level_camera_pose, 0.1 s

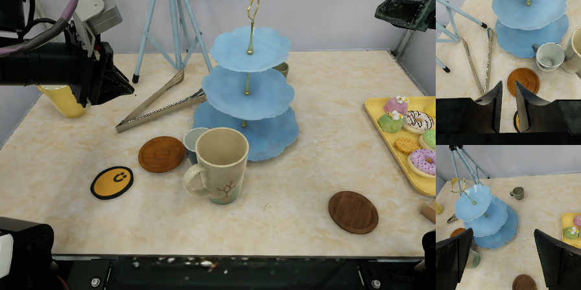R 245 139 349, -24 18 95, 94 28 18, 90. L -163 267 389, 69 43 58, 55 22 -81, 19. Camera 477, -1 74 68, 100 2 0
R561535337476518595594528518090 L459567347569543558555522419019

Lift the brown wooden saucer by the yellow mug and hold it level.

L458572346571544555536545418018
